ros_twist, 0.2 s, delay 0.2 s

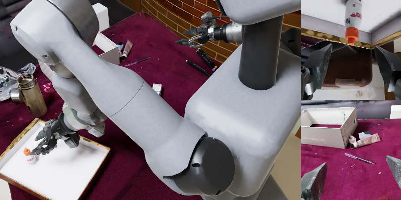R 392 -343 200, 90 20 -40, 20 -98 -5, 76. L 510 293 95, 59 44 -68, -60 80 0, 53. Camera -109 495 899, 41 -53 -74, -79 -61 0

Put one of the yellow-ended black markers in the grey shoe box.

right_twist: {linear: {x: -0.105, y: -0.084, z: -0.035}, angular: {x: -0.02, y: 0.62, z: -0.34}}
right_gripper: {position: 0.052}
left_twist: {linear: {x: 0.000, y: 0.000, z: 0.000}, angular: {x: 0.00, y: 0.00, z: 0.00}}
left_gripper: {position: 0.053}
